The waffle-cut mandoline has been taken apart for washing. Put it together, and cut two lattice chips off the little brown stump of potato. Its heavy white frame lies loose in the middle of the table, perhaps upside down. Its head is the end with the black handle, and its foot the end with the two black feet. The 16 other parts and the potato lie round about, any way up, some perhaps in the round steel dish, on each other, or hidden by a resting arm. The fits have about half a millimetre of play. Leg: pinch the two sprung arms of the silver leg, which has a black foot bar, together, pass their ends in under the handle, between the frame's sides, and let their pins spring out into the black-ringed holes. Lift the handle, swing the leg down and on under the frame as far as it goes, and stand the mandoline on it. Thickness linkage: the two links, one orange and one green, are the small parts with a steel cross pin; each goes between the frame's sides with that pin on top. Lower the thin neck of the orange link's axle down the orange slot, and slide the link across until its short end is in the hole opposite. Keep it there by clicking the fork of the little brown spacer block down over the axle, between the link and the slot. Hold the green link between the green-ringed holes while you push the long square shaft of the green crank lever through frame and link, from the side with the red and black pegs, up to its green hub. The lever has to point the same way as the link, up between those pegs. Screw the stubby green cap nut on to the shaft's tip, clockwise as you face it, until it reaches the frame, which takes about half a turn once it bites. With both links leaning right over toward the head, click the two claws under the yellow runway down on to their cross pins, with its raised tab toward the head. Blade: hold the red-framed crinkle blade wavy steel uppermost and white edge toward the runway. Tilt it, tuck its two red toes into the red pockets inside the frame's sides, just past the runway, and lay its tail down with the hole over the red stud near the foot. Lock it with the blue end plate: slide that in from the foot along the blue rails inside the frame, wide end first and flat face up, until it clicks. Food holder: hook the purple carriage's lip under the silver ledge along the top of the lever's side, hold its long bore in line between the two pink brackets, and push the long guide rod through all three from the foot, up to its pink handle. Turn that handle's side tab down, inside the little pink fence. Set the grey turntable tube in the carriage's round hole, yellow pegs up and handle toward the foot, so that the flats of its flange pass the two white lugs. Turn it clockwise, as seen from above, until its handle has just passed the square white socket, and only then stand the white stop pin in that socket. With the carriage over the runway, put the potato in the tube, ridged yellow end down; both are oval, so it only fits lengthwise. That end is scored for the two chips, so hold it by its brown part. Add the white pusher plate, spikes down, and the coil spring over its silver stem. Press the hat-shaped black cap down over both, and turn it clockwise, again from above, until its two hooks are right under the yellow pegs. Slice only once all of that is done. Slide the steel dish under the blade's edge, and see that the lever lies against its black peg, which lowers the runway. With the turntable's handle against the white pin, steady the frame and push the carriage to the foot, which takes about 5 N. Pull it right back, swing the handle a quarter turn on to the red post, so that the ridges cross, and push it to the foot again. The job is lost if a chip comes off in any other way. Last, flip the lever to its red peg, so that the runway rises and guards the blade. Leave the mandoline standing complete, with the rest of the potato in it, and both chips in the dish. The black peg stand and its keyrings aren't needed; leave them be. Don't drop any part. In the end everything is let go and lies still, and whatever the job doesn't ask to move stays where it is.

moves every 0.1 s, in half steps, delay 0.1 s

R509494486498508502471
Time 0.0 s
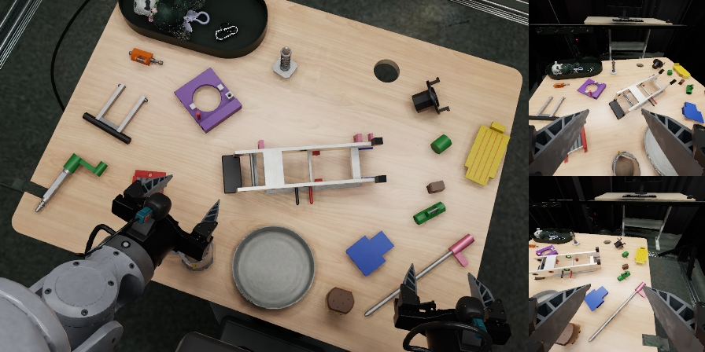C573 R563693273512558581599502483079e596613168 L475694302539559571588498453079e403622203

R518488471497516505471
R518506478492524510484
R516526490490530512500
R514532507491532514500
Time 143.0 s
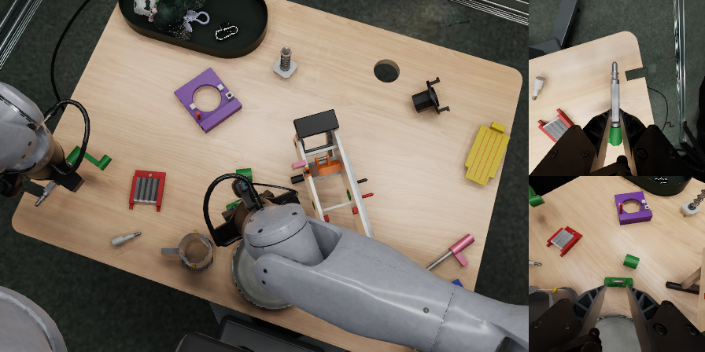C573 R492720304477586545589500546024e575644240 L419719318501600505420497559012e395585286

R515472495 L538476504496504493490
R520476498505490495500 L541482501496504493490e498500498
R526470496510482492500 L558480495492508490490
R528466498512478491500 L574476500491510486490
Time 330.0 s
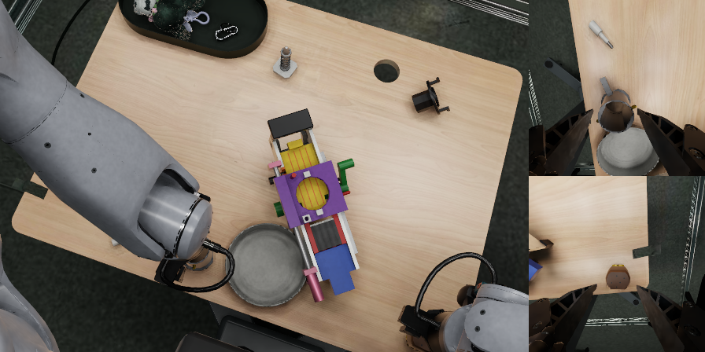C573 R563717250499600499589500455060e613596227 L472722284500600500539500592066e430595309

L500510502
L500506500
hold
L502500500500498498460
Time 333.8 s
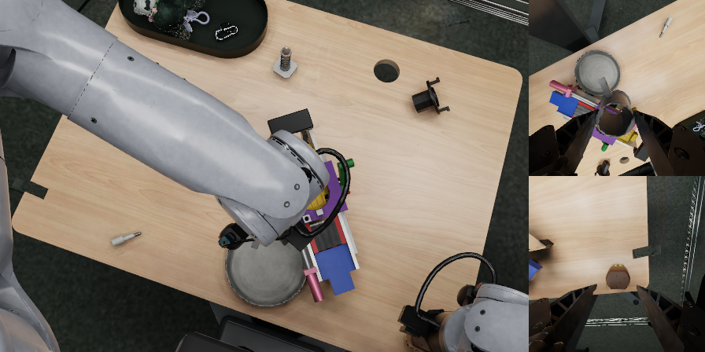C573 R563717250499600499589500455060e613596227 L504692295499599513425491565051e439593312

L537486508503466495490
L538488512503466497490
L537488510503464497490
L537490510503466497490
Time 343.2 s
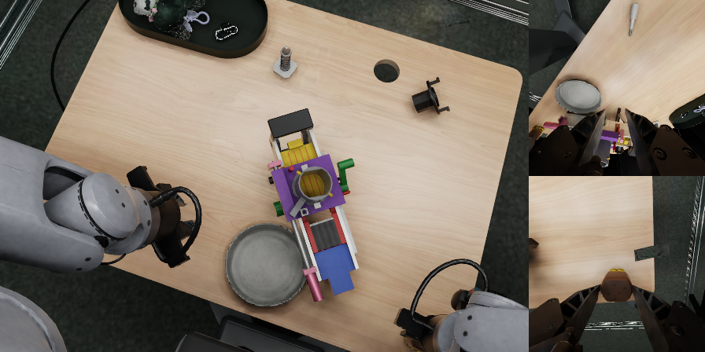C573 R564725249499600500589501454045e611601230 L473699295535591523457494590029e394586284

L425532486501500487500
L456518494501498494500
L451518499503502493500e444558324
L441524495504506489500e440562296
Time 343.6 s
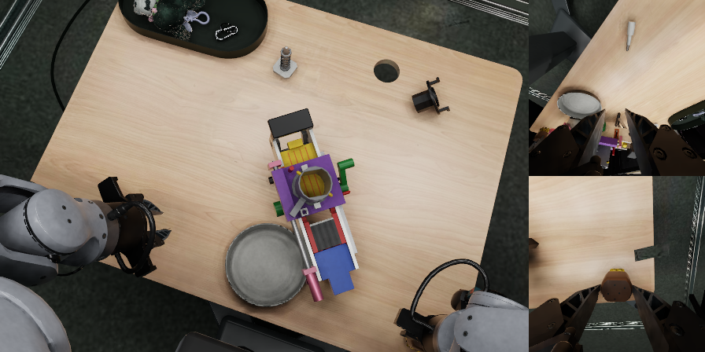C573 R564725249499600500589501454045e611601230 L463703293540589524457495590029e388585274

L434532488504506481500e443566289
L452528488502506483500e451568308
L441534484502508483500e457566317
L433538484503510479500e462562330
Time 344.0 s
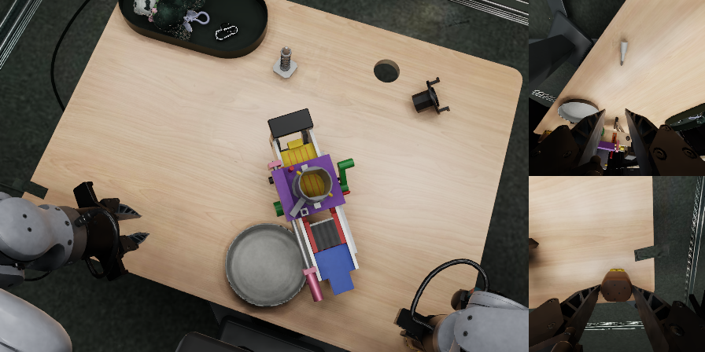C573 R564725249499600500589501454045e611601230 L454707292547585524459497591029e385585267

L419542485506510480500e468560347
L437532494503502495500e470554357
L453528492501502494500e475550379
L453530490501506487500e477552399
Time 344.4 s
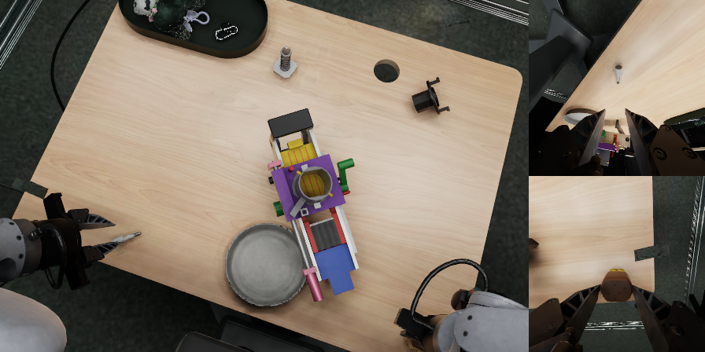C573 R564725249499600500589501454045e611601230 L443712290557579525463498593029e384587265

L440538487500506492500e479554404
L455530490501504494500e478552392
L469534489501502494500e478564372
L471540488499502494500e481572359
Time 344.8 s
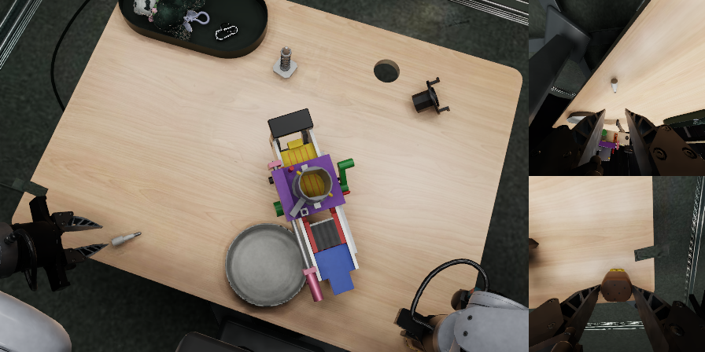C573 R564725249499600500589501454045e611601230 L437717290563574523467499594029e384593263

L471538490e485572358
L454534498502494500500e490560371
L439528503503490503500e497542404
L462520502500492502500
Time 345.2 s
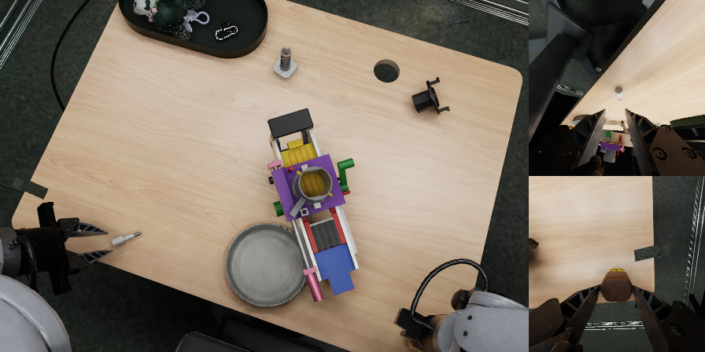C573 R564725249499600500589501454045e611601230 L436723288567571522469500595029e383604249

L493510504
L495510505
L496510501
L498510500500500498500
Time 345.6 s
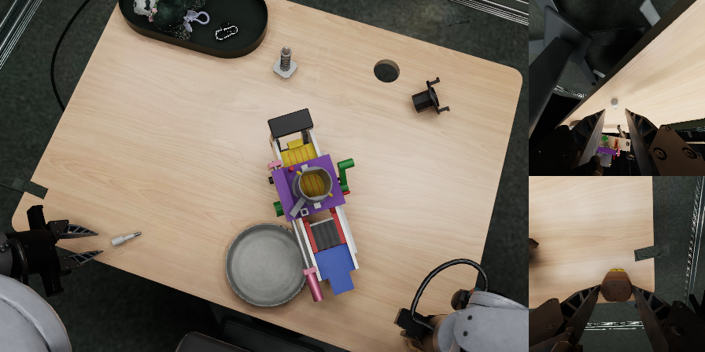C573 R564725249499600500589501454045e611601230 L433726289566571523467499595029e384608244

L498508500
L496504501
L498502498
hold
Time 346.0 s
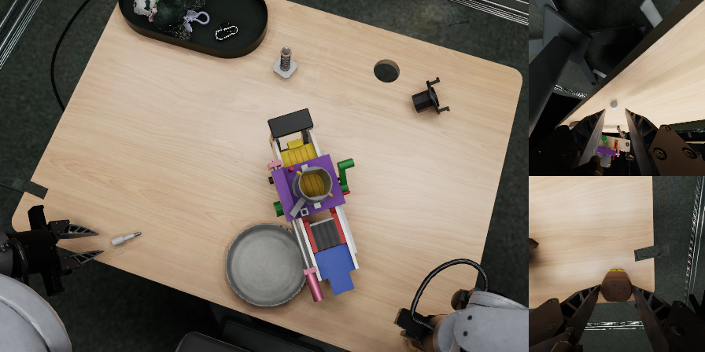C573 R564725249499600500589501454045e611601230 L433727289567571523467500595029e384610243

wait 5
L509508502500496500500
L517516502500494500500
L516514500
L512510506
L510512506
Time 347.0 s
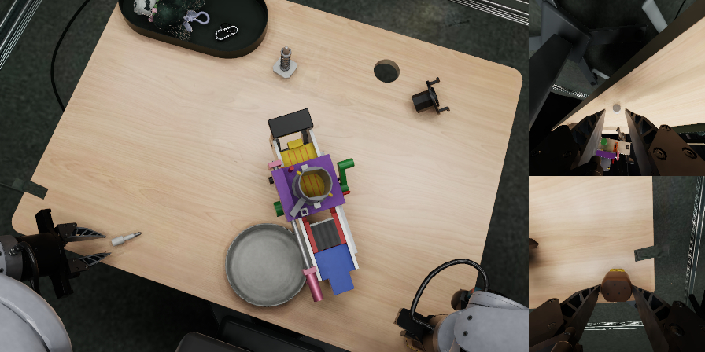C573 R564725249499600500589501454045e611601230 L435729289566571525465500594029e385612241

L510510506
L509510504
L505508503
L507506503
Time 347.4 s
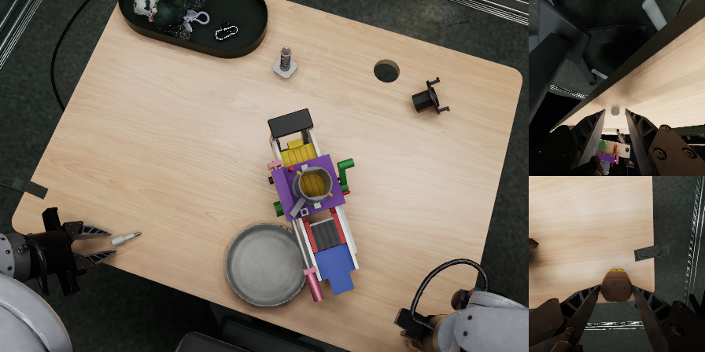C573 R564725249499600500589501454045e611601230 L437731290566571525465500594029e386615241

L507508503
L507508503
L502506502
hold
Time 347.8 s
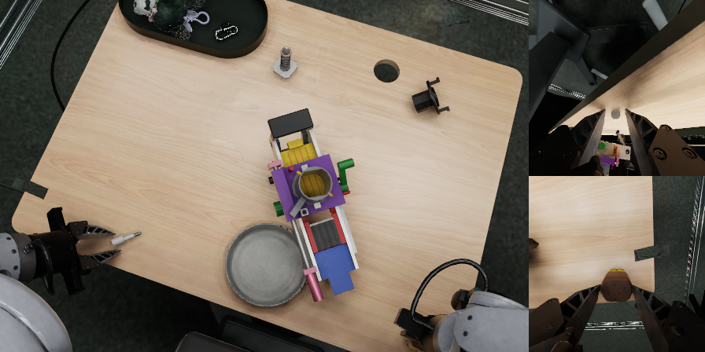C573 R564725249499600500589501454045e611601230 L438733290566571525465500594029e387617240

L500500500500498500470
L500500500500498500470
L500500500500500500485
L500500500500500500488
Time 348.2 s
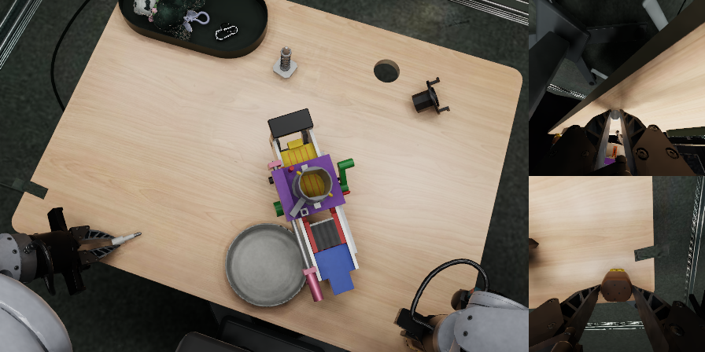C573 R564725249499600500589501454045e611601230 L438733290566571525465500594012e387616240

L500500500500500500488
L500500500500500500488
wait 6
L500486500
L500470500
L507450503496494499490
L517438502491490498490
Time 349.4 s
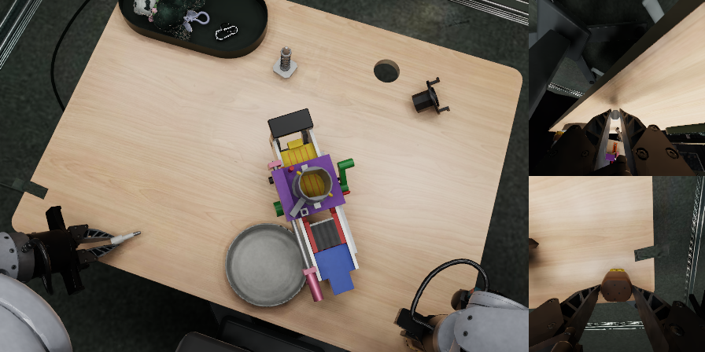C573 R564725249499600500589501454045e611601230 L439729290566570526463501593012e385613242

L528446498484484493490
L534458496477478489490
L536468496475476489490
L536472498477476489490
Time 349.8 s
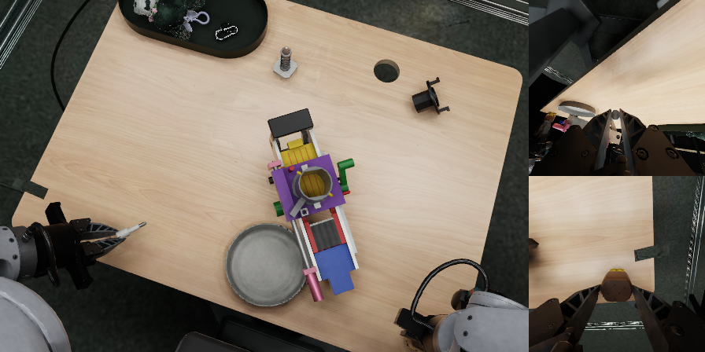C573 R564725249499600500589501454045e611601230 L446718291567570526449518584012e382603245

L537474500477476489490e498490492
L535476500475476489490
L537476502477474489490
L537478500477474489490
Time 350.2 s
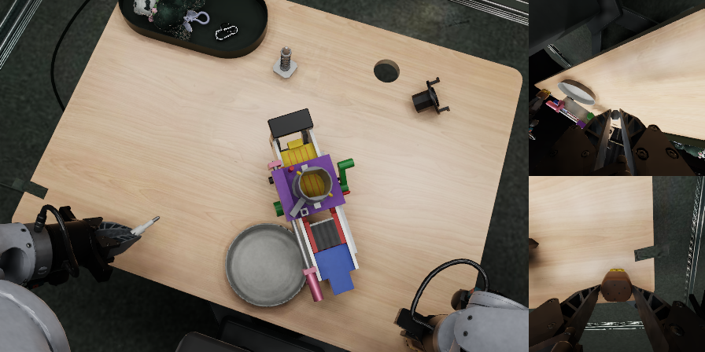C573 R564725249499600500589501454045e611601230 L452714291567569526438534570012e382601245

L537478500477474489490
L535480502477474489490
L537480502477474489490
L538480504477474489490
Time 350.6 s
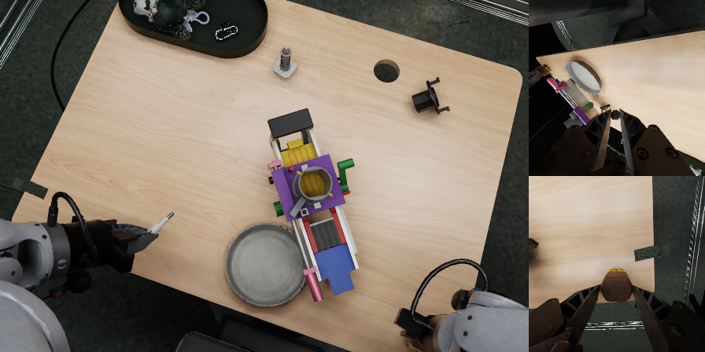C573 R564725249499600500589501454045e611601230 L459710291568569527429550549012e382601242

L538478506477474487490
L538480506477474489490
L538480506479474488490
L540478505479474488490
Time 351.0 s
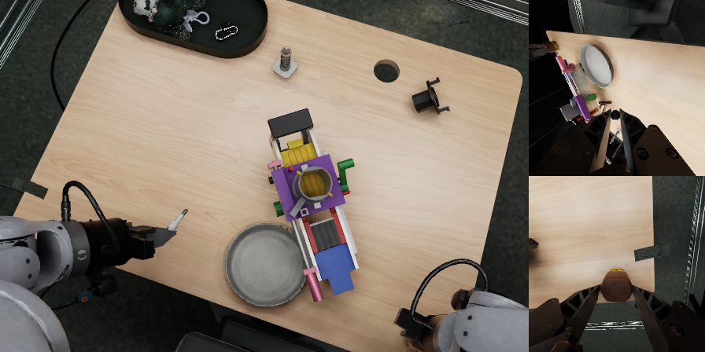C573 R564725249499600500589501454045e611601230 L466706291568568528426563525012e383604238

L539482501477474489490
L541482501477474487490
L539482501475474487490
L540482503477474489490e508522490
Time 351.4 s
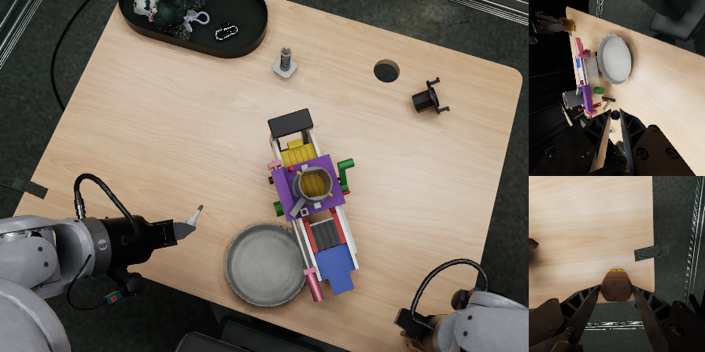C573 R564725249499600500589501454045e611601230 L475703292568568530431572494012e384609234

L540482503477474489490
L541482499477474487490
L541482501477474487490
L539482501477474487490
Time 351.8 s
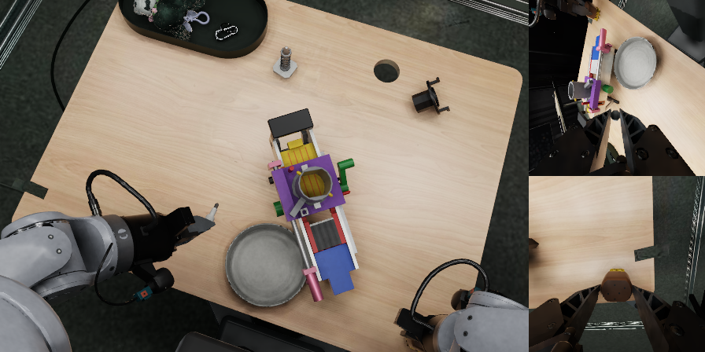C573 R564725249499600500589501454045e611601230 L482700292567568531440574468012e387614230

L540482503477474489490
L539482501477474489490
L542482503477474487490
L541484501477474487490
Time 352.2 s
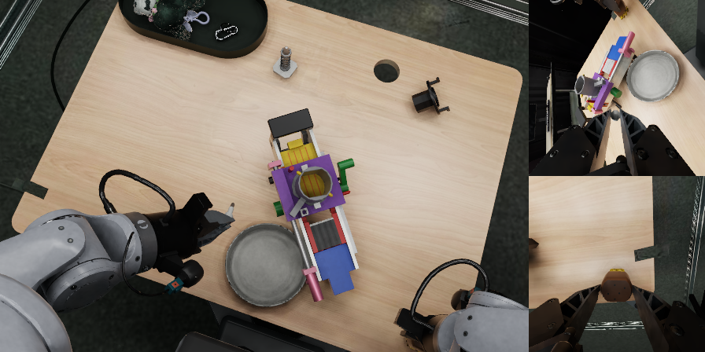C573 R564725249499600500589501454045e611601230 L488697292566568532453571447012e391621227

L542482503477474487490
L541482501477474487490
L540484503477474487490
L541486501477476487490
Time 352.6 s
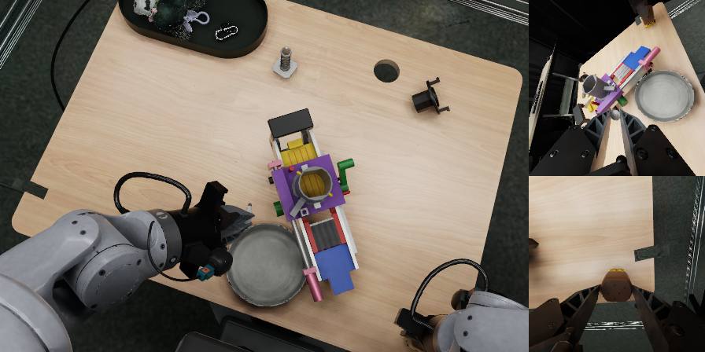C573 R564725249499600500589501454045e611601230 L496695293565568533471563428012e397628223

L540484503477476487490
L539484501477474487490
L539486501477474487490
L541488499477474487490
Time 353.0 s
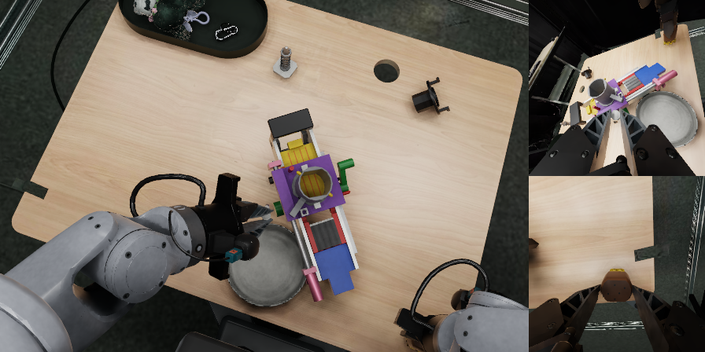C573 R564725249499600500589501454045e611601230 L503693293564569534492550414012e405636219

L527490502486486491490
L525492501488488492490
L521496501484484493490
L526496498484486491490
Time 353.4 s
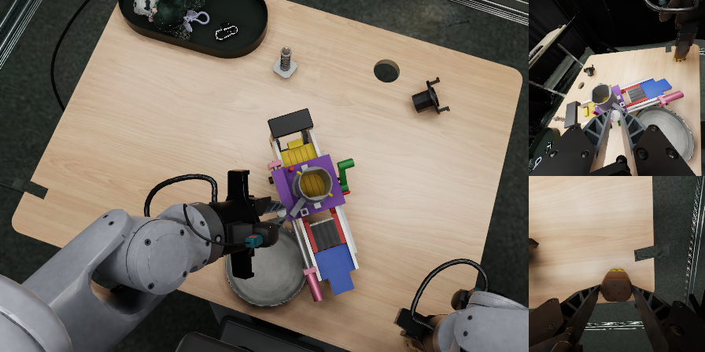C573 R564725249499600500589501454045e611601230 L508691294564569534506540408012e412641217

L515496501493492495490
L512498499493494495490
L512500499491492496490
L514500499491492496490
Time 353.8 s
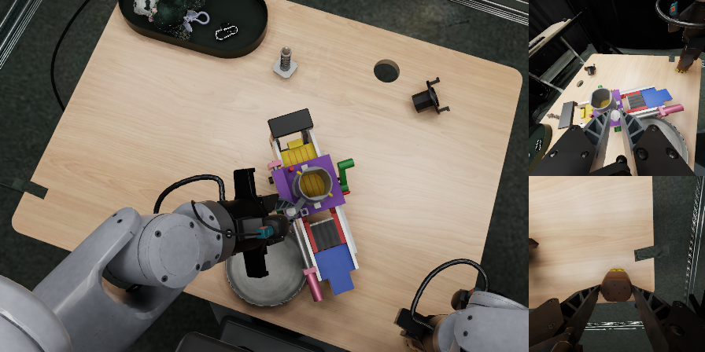C573 R564725249499600500589501454045e611601230 L511691294564569534515533407012e417643216

L514500499493492495490
L514500499493492495490
L514500499491492496490
L508500500495496497490
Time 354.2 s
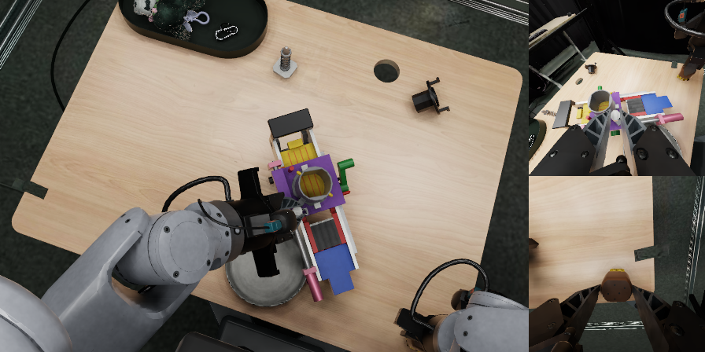C573 R564725249499600500589501454045e611601230 L513691295563569534521527406012e420645215

L506500499
L502500498
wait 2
L506508501495496497490
L509514502493494497490
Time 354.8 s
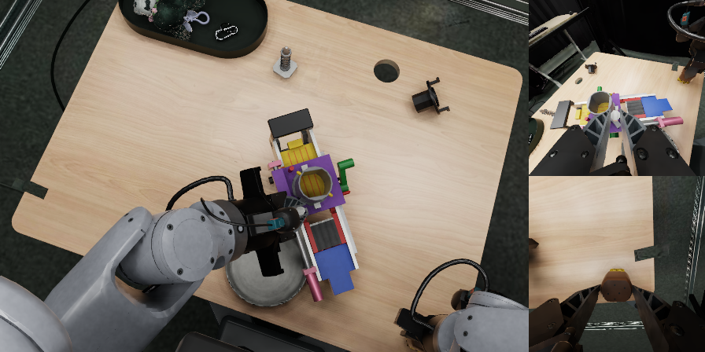C573 R564725249499600500589501454045e611601230 L514691295564569534523525406012e422646215

L509514504495494497490
L509510502495496497490
L508510500
L509510502498496498490
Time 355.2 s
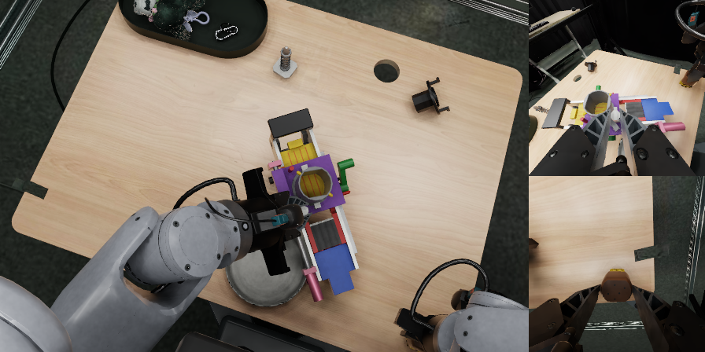C573 R564725249499600500589501454045e611601230 L516694295564569534527521406012e425647214

L508510500496496499490
L506510501496496499490
L504506501
L504502499
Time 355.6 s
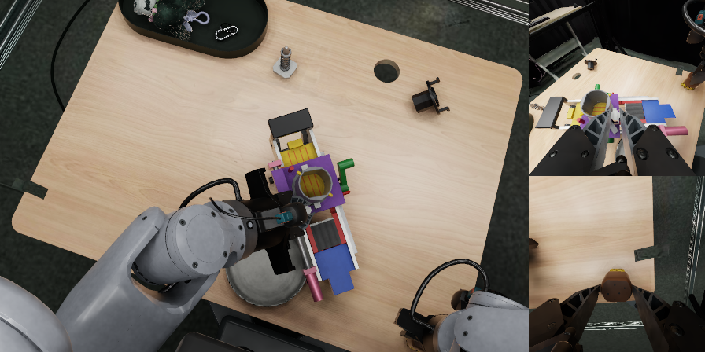C573 R564725249499600500589501454045e611601230 L517696296563570534530519407012e427648214

hold
hold
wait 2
R500486500 L500502500498500502490
R500470500 L500504502495498507490
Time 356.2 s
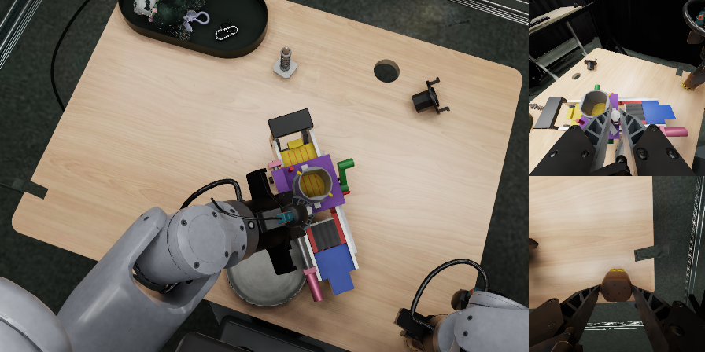C573 R564725249499600500589501454045e612600229 L517696296563570534530519407012e427648214

R497452505502498500490 L502504502496498509490
R494440508 L504500501497498507490
R483440524504486499490 L504502499495500507490
R475446536508474500490 L502502500495500507490
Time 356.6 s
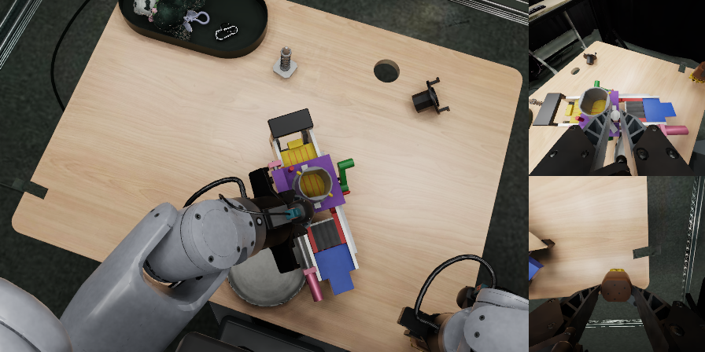C573 R563715250500600501590500457045e613596226 L517697296558575533531518407012e428649217

R467462546512468499490 L502500502
R467476546510468498490
R461476548508468498490 Le512500489
R463474547508472500490 Le513500487
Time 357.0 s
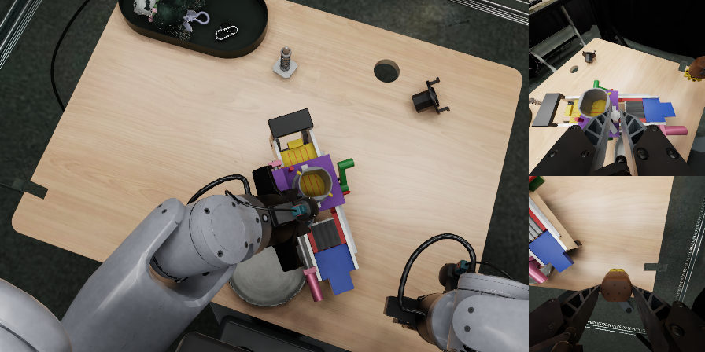C573 R557708258500600507597502477045e612592231 L518697296556576532530518406012e429650218

R470478540508478500490e491496525
R478478530504488499490 L496502499
R482478520 L496502499
R484480518502496502490
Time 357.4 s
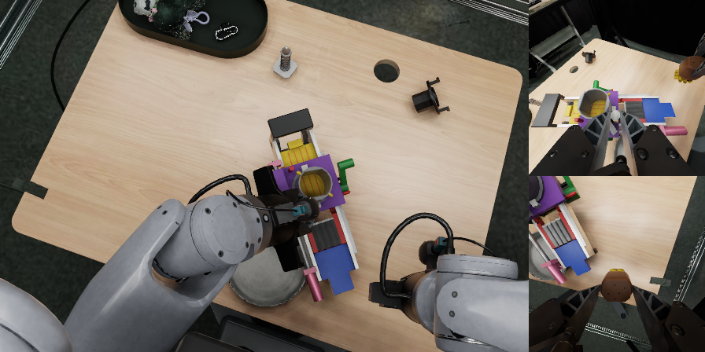C573 R552704265499600510599502489045e610591236 L518697296556576532530517406012e431650217

R487484517 Le512500489
R490486512 Le513500487
R492488510
R492490508502498500490
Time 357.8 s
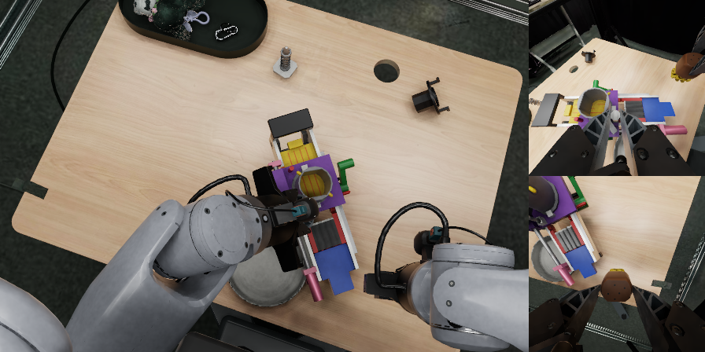C573 R550701267499599511599502490045e610590238 L518697296556576532530517406012e432650216

R492490508
R492490510
R494490510502498500490
R495492507
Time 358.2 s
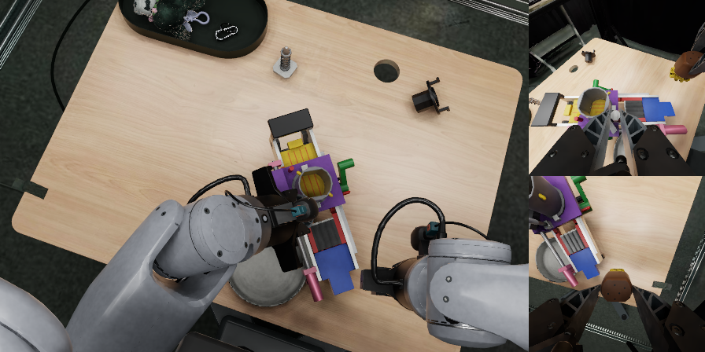C573 R549699269499599511600502491045e609590239 L517698296556577532530517406012e433650215

R497496503 Le510500492
R497498503 Le510500492
hold
hold
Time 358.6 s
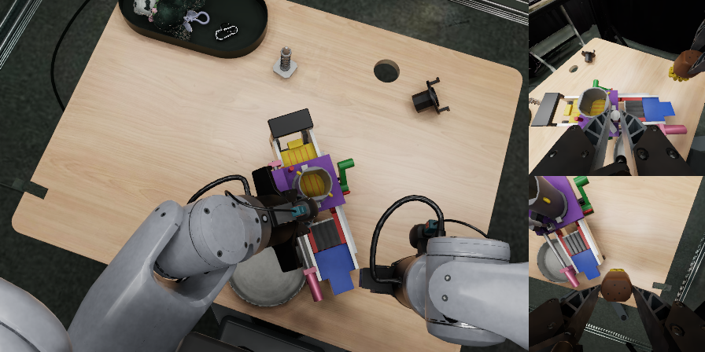C573 R548699269499599512600502491045e609589239 L517698296556577532530517406012e434650214

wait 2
L500502502
L500506502502500498490
L500510502
L498512500
L498510502
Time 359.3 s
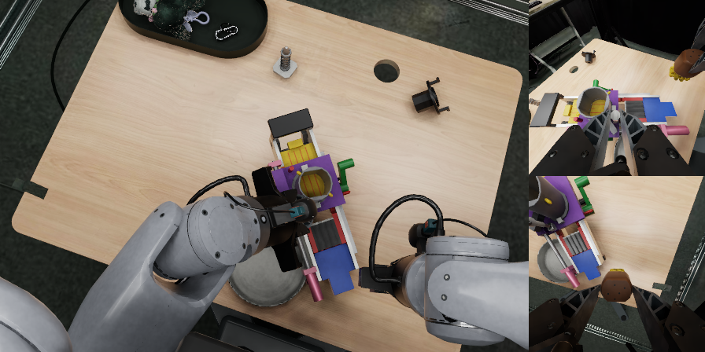C573 R548699270499599512600502492045e609589239 L517698296557576533530518406012e434650214

L498512502
L500508502
hold
hold
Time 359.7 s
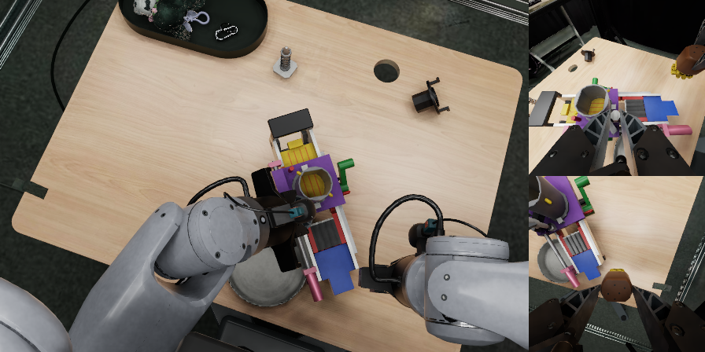C573 R548699270499599512600502492045e609589239 L517700296557576532530517406012e434650214

hold
L500504502
L500508502
L500508502
L500506502
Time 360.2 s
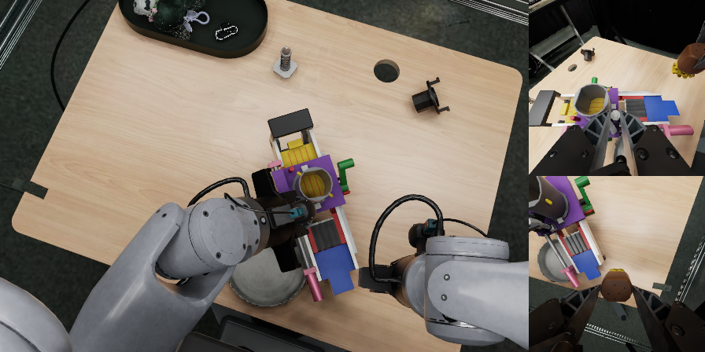C573 R548699270499599512600502492045e609589239 L517701296557576532530517406013e434650214

L500504502
L501504504
L498504502
L498502502
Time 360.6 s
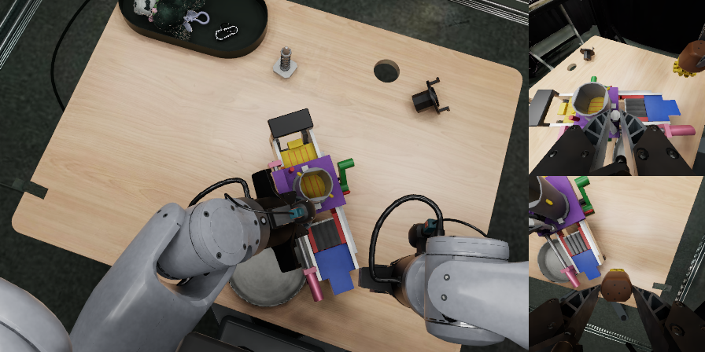C573 R548699270499599512600502492045e609589239 L517702296557576532530517406013e435650214

hold
hold
L498502502500500500514
L498502502500500500506
hold
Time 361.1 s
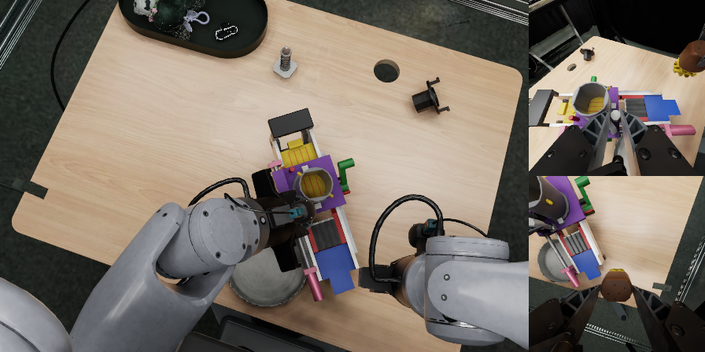C573 R548699270499599512600502492045e609589239 L517702297557576532530517406017e435650214

hold
hold
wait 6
L493490495
L486482493
